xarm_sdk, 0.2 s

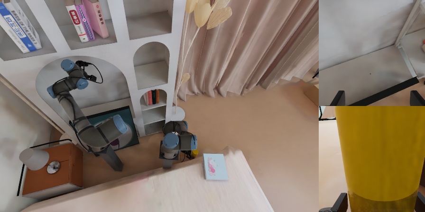R 205 -657 145, -25 -93 -26, -97 26 0, 88. L 373 375 1215, 46 1 -89, 2 -100 0, 88. Camera -476 -264 2142, 57 5 -82, 9 -100 0
right.set_servo_cartesian([205.3, -657.1, 144.7, -179.6, -74.9, -105.5])
right.set_gripper_position(850)
left.set_servo_cartesian([372.7, 375.1, 1215.5, -180.0, -27.6, 1.3])
left.set_gripper_position(850)

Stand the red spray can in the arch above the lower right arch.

right.set_servo_cartesian([205.1, -657.5, 144.8, -179.7, -75.0, -105.3])
right.set_gripper_position(462)
